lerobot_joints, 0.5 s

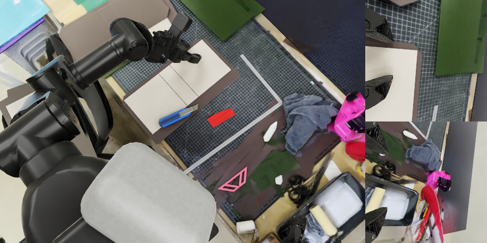R joints 19 -7 -27 -154 18 70 59, 379 -332 201, 79 22 -58, 27 -96 1, 92. L joints -7 38 -2 -97 57 55 16, 522 358 12, 64 -7 -76, 2 -99 11, 59. Camera 149 -19 1024, 15 18 -97, 77 -64 0
{"right_j1.pos": 18.9, "right_j2.pos": -6.8, "right_j3.pos": -27.0, "right_j4.pos": -153.9, "right_j5.pos": 17.9, "right_j6.pos": 70.3, "right_j7.pos": 59.0, "right_grip.pos": 100, "left_j1.pos": -6.8, "left_j2.pos": 37.8, "left_j3.pos": -1.6, "left_j4.pos": -96.9, "left_j5.pos": 56.8, "left_j6.pos": 55.1, "left_j7.pos": 15.6, "left_grip.pos": 64}

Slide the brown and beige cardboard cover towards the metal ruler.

{"right_j1.pos": 18.9, "right_j2.pos": -6.8, "right_j3.pos": -27.0, "right_j4.pos": -153.9, "right_j5.pos": 17.9, "right_j6.pos": 70.3, "right_j7.pos": 59.0, "right_grip.pos": 100, "left_j1.pos": -5.5, "left_j2.pos": 35.9, "left_j3.pos": -1.8, "left_j4.pos": -99.6, "left_j5.pos": 57.5, "left_j6.pos": 55.7, "left_j7.pos": 18.4, "left_grip.pos": 63}
